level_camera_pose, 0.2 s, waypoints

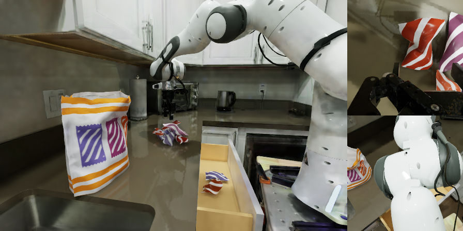R -30 225 978, 0 100 1, 43 0 -90, 80. Camera 308, 0 21 98, 100 -1 0
R492556494500600501543500410080

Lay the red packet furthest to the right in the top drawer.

R494563498500600501541501409080
